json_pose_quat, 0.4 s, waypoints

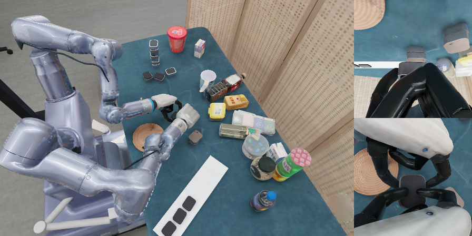R 415 -28 118, -30 51 -81, 86 52 1, 13, tips 10 99 108, -3 114 139, -13 80 91, -31 83 85, -46 81 73. L 406 -17 104, 36 -58 -73, 85 53 0, 46, tips 13 92 120, 31 131 139, 33 73 86, 42 80 64, 58 79 56. Camera 252 -503 907, 17 50 -85, 95 -32 0
{"right": {"position": [0.415, -0.028, 0.118], "rotation": [0.269, -0.466, -0.828, -0.156], "gripper": 0.013, "thumb": [0.010, 0.099, 0.108], "index": [-0.003, 0.114, 0.139], "middle": [-0.013, 0.080, 0.091], "ring": [-0.031, 0.083, 0.085], "little": [-0.046, 0.081, 0.073]}, "left": {"position": [0.406, -0.017, 0.104], "rotation": [0.324, 0.452, 0.812, -0.179], "gripper": 0.046, "thumb": [0.013, 0.092, 0.120], "index": [0.031, 0.131, 0.139], "middle": [0.033, 0.073, 0.086], "ring": [0.042, 0.080, 0.064], "little": [0.058, 0.079, 0.056]}}

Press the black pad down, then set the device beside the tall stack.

{"left": {"gripper": 0.026, "thumb": [0.013, 0.092, 0.121]}}
